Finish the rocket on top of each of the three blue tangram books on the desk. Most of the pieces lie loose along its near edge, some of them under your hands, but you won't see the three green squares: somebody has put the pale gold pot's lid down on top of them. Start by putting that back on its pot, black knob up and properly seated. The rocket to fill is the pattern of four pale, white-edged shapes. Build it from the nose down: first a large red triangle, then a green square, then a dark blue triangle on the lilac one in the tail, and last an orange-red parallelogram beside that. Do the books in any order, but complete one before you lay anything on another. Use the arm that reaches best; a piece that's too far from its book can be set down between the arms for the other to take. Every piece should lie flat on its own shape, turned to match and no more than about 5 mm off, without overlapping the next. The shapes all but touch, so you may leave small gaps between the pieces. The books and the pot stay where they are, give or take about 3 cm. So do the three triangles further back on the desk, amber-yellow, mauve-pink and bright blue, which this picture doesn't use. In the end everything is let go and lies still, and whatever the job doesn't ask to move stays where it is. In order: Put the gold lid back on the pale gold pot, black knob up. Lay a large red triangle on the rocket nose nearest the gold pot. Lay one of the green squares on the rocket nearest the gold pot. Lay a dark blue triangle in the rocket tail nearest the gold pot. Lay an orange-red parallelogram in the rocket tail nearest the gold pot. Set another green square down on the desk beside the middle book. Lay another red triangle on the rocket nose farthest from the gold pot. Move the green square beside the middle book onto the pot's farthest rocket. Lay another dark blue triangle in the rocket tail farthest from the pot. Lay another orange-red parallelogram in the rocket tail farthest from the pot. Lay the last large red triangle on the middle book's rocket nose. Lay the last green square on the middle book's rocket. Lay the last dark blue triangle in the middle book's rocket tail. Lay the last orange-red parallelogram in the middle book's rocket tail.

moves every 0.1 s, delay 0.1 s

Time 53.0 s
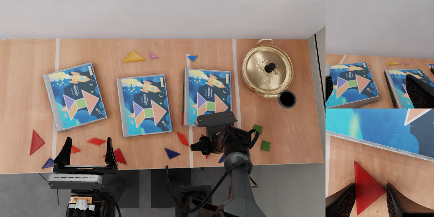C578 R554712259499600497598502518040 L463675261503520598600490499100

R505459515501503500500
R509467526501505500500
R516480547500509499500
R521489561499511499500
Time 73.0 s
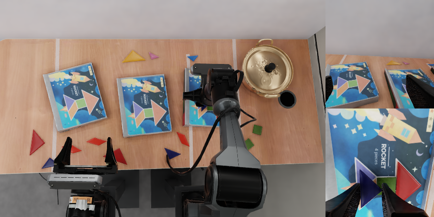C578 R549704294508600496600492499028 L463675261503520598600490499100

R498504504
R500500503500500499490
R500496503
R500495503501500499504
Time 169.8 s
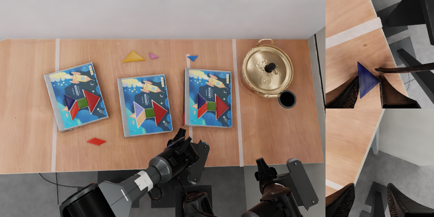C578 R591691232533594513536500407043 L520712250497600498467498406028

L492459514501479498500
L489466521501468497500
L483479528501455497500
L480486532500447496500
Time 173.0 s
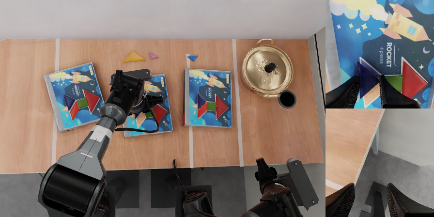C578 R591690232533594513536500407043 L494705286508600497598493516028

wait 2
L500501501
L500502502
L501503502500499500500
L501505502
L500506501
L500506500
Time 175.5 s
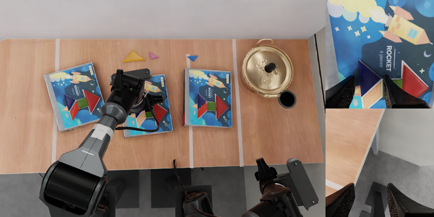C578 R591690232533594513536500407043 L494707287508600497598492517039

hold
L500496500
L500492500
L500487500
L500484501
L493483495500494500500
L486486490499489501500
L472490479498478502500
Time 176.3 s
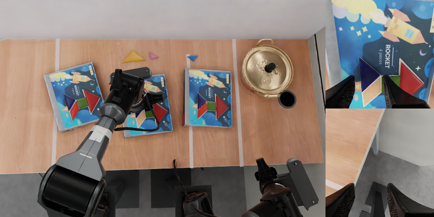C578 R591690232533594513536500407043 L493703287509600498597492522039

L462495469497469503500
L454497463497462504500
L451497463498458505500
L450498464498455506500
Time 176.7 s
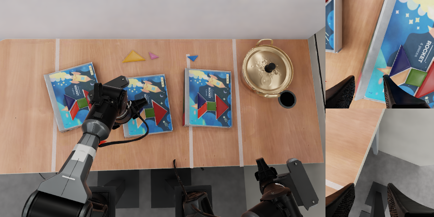C578 R591690232533594513536500407043 L480702275507600496581497558039

L450498465499453506500
L454504468500456505500
L458510470500459505500
L471519480501471504500
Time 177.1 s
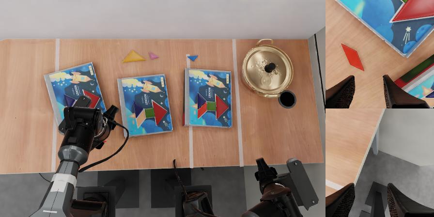C578 R591690232533594513536500407043 L466703264503600496542502591039

L481526489501482503500
L490521497502492502500
L494516500501497502500
L496508500
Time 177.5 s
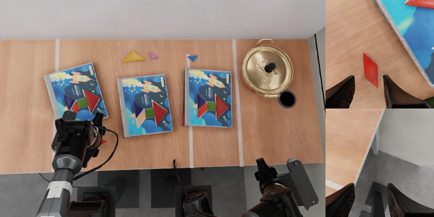C578 R591690232533594513536500407043 L462709261502600498527501596039

L497504499
L497502499
L497502499
L497502499
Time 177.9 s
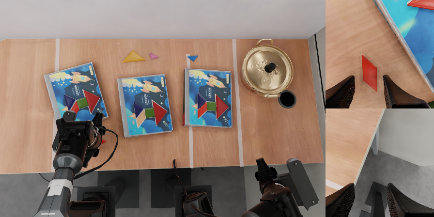C578 R591690232533594513536500407043 L462710261502600498526501597039

L497502499
L498501499
hold
hold
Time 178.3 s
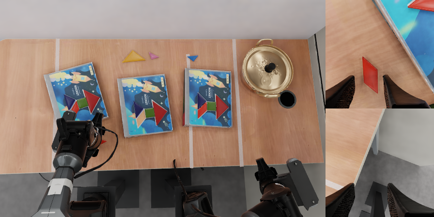C578 R591690232533594513536500407043 L461710261500600498527502596039

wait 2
L501503500
L501505500
L502505500
L502504501
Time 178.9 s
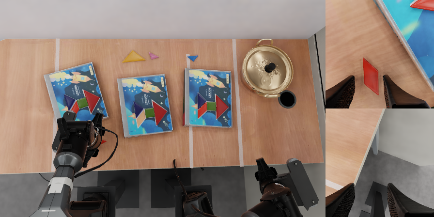C578 R591690232533594513536500407043 L461712261500600497526502596039

L502504501
L501504501
L501503501
L501503501
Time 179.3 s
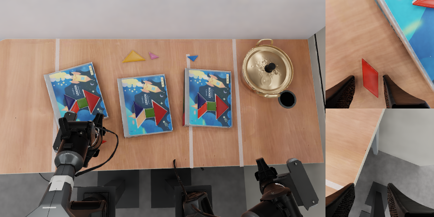C578 R591690232533594513536500407043 L461713261500600497526502596039

L501502501
hold
hold
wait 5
L501501500500501500474
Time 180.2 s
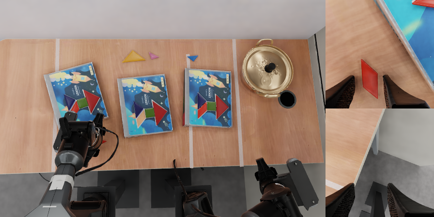C578 R591690232533594513536500407043 L461713261500600498527502596039

L501501500500501500474
L501501498499501500486
L500501496499500500494
L500501496499500500494
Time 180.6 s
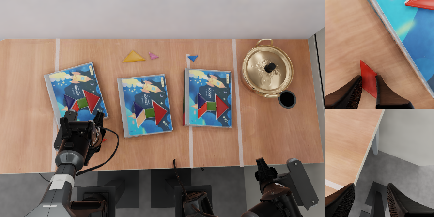C578 R591690232533594513536500407043 L461713263500600500527500596020

L500501497499500500494
L501495497499500500504
L501490497
L503475498499505500500
L505460503501509500500
L511460512503520500500
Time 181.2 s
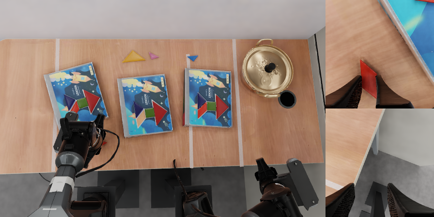C578 R591690232533594513536500407043 L462709260500600496531504595020

L516468516504530501500
L523480519503541502500
L528487522504549502500
L531491523503553502500
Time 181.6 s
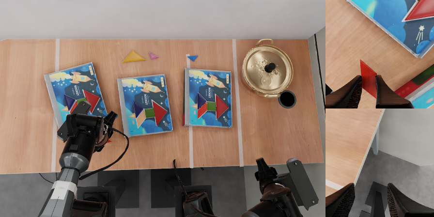C578 R591690232533594513536500407043 L469703264498600497566504575020

L532493524502555502500
L533493525502555503500
L533493525502554503500
L534493525501553503500
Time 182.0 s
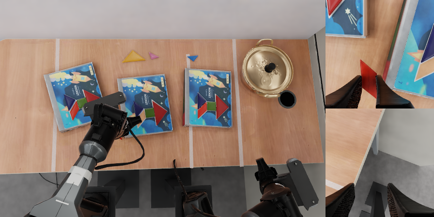C578 R591690232533594513536500407043 L480703270494600499597506523020

L534493525500552503500
L533493524500549503500
L531493522500546503500
L525493519501537502500
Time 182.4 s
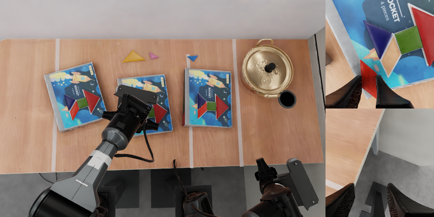C578 R591690232533594513536500407043 L490703275490599500594509467020

L520493516501529501500
L513496513501518500500
L509500510502510500490
L506501508502505499490
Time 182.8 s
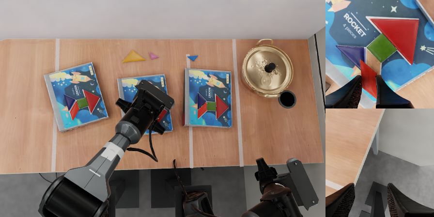C578 R591690232533594513536500407043 L494704278488599500582510444020

L505501508503502498504
L504499507503501498500
L503497507503501498500
L503496507503501498490
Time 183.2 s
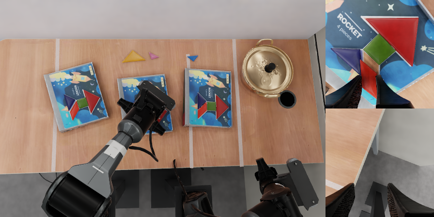C578 R591690232533594513536500407043 L494706278488599500582510443020

L503495507503501498490
L503495507503500498504
L503495507503500498500
L503495507503500499500
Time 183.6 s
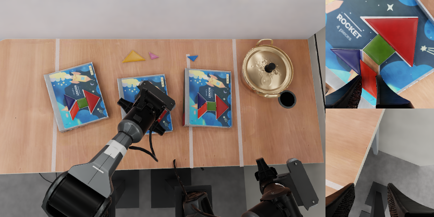C578 R591690232533594513536500407043 L495706278488599500582510443020

L502495506502500499490
L502496505
L501497503501500499504
L500498501
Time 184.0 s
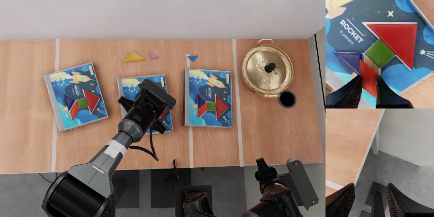C578 R591690232533594513536500407043 L495705279489599502581510443020

hold
L501499500501500500490
L501500500
L502501500501500500504
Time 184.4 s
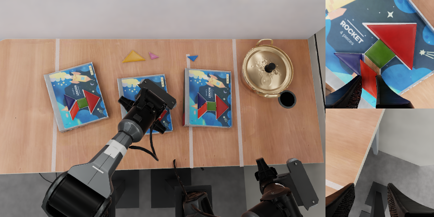C578 R591690232533594513536500407043 L495705279489599502581510443020

L502503500
L502505499
L501506498499500500490
L501506498
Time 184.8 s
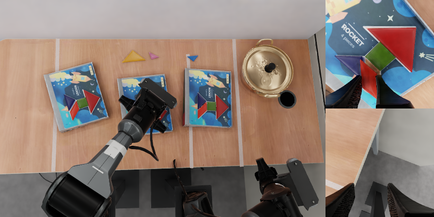C578 R591690232533594513536500407043 L496705280490599504581511443020

L500506497499500501504
L499506496
L499506496
L499506496498500501490
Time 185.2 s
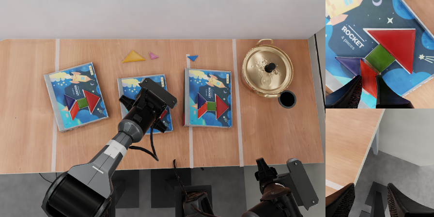C578 R591690232533594513536500407043 L496705280490599504581511442020

L499505496
L499505496498500501504
L500504497
L500502498
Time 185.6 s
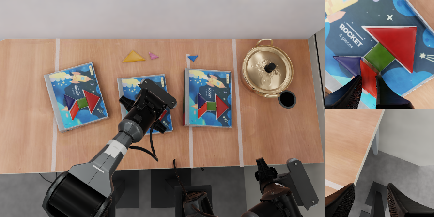C578 R591690232533594513536500407043 L496706280489599503581510442020

L500501499500500500490
hold
L501500500500500500504
hold
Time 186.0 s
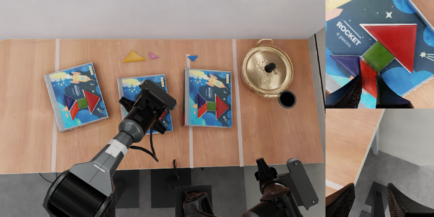C578 R591690232533594513536500407043 L496707279489599502581510442020

hold
L500499501500500500490
hold
L500499501500500500514
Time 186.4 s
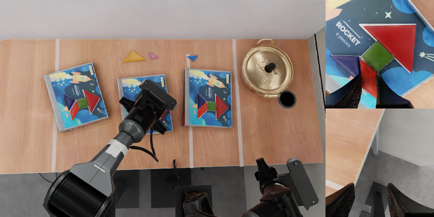C578 R591690232533594513536500407043 L496707279489599502581510442020

L500499501500500500511
L500499501500500500507
hold
hold
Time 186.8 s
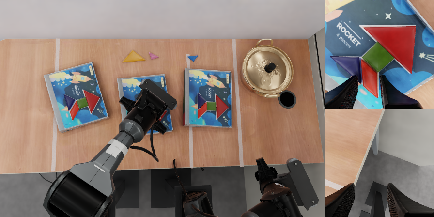C578 R591690232533594513536500407043 L496706279489599503581510442030

hold
L500496500
L500492500
L500482500501500499500
L499474498502500498500
L496464491506500493520
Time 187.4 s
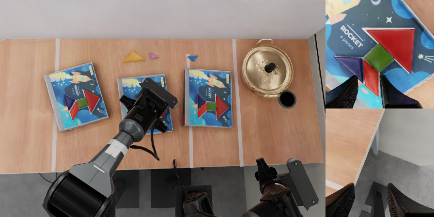C578 R591690232533594513536500407043 L496704280489599504581511443030

L493458485509501489520
L490462476510501486531
L487469471510501485522
L489481475507501489510
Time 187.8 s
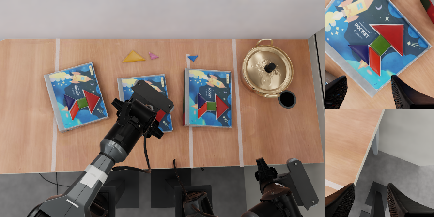C578 R591690232533594513536500407043 L493690274502599515582507443070

L494488483506501492500
L498495491503501495500
L500498496502500497500
L501499498
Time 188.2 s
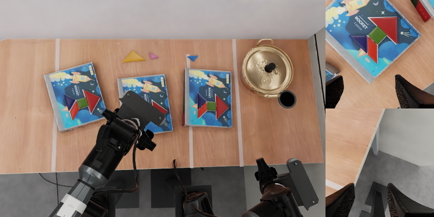C578 R591690232533594513536500407043 L491687270508598519581504442070

hold
hold
hold
hold
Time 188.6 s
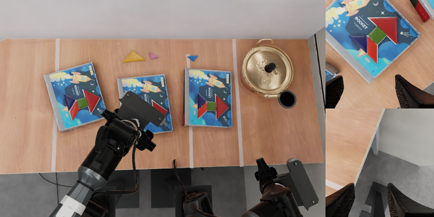C578 R591690232533594513536500407043 L491687270508598519582504442070

hold
hold
hold
hold
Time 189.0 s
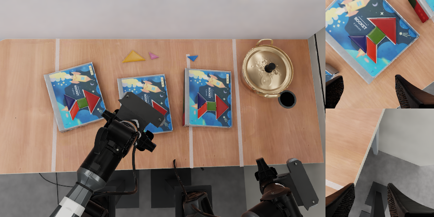C578 R591690232533594513536500407043 L491687270509598520582504442070

hold
hold
hold
hold
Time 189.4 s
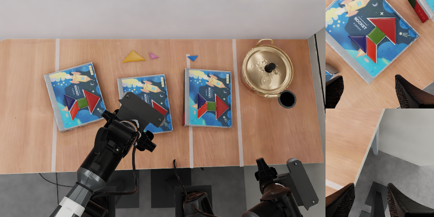C578 R591690232533594513536500407043 L492687270509598520582504442070

done
